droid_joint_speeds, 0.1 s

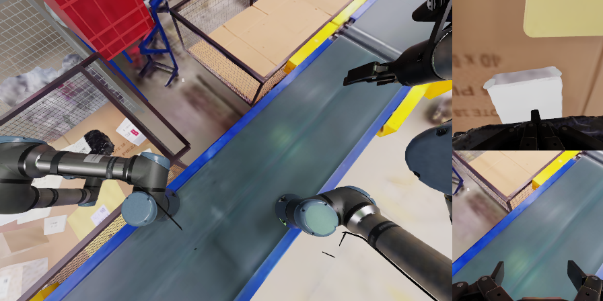R joints -71 -54 -111 -78 83 15, 375 -355 817, 46 2 -89, 3 -100 -1, 87. L joints -1 -162 -99 9 75 218, 217 945 97, 27 30 -92, -74 67 0, 1. Camera 72 -7 1154, 27 3 -96, 4 -100 -2

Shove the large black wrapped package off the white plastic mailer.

[0.00, 0.00, 0.00, 0.00, 0.00, 0.00, 0.01, 0.00, 0.00, 0.00, 0.00, 0.00, 0.00, 1.00]
